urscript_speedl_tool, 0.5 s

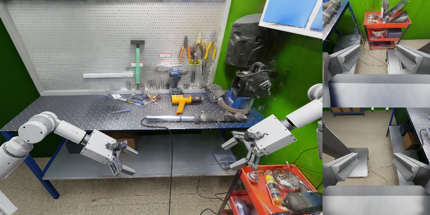R 240 463 359, -67 74 1, 1 -1 100, 74. L -108 538 389, 76 65 1, 1 0 -100, 74. Base. Camera 681, 0 56 83, 100 0 0

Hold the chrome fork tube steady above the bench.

speedl(in_tool([0.000, 0.000, 0.000, 0.00, 0.00, 0.00]), a=5) # right
rq_move(0) # right
speedl(in_tool([0.000, 0.000, 0.000, 0.00, 0.00, 0.00]), a=5) # left
rq_move(0) # left
set_base([0.049, -0.003, 0.001])
